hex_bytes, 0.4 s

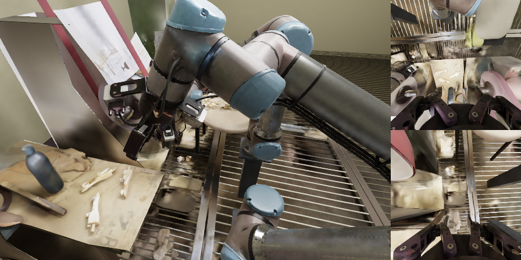R -132 669 723, 0 100 0, 96 0 -28, 52. L -133 321 356, -46 88 10, -26 -2 -96, 88. Camera 768, -1 62 79, 100 1 0

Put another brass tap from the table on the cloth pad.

2B75AD7FC80B7FC56A63C800800800800800800000
